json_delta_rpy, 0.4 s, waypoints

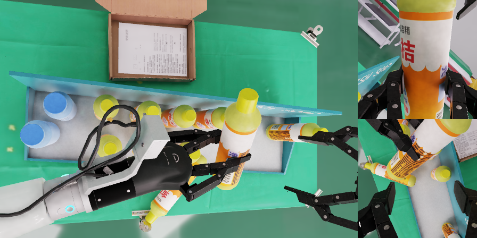R 404 -107 496, 14 38 -91, 94 -35 0, 72. L 428 -50 415, 22 -98 0, -74 -17 65, 45. Camera 464 180 889, 2 -26 -96, -3 -96 26

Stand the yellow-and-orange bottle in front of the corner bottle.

{"right": {"position": {"x": -0.7, "y": 6.5, "z": 9.8}, "rotation": {"roll": -1.5, "pitch": 0.5, "yaw": -1.2}}, "left": {"position": {"x": 1.0, "y": 0.4, "z": -2.5}, "rotation": {"roll": 6.0, "pitch": -24.3, "yaw": -1.1}, "grip": 0.30}}
